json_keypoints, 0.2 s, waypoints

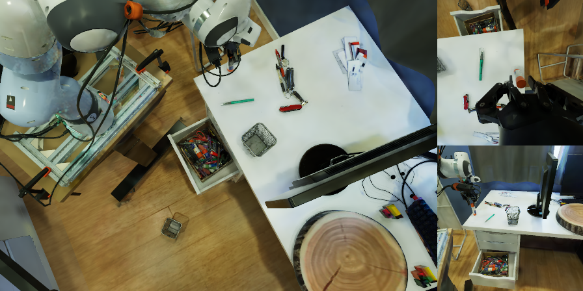R 223 481 106, -1 -1 -100, -86 51 0, 46. Camera 526 42 1038, -13 16 -98, 78 63 0
{"arm": {"points": [224.7, 481.7, 225.7, 252.1, 463.8, 105.5, 194.8, 497.4, 105.8]}}

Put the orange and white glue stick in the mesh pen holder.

{"arm": {"points": [227.5, 491.2, 214.3, 255.5, 474.8, 94.2, 198.7, 507.3, 94.4]}}
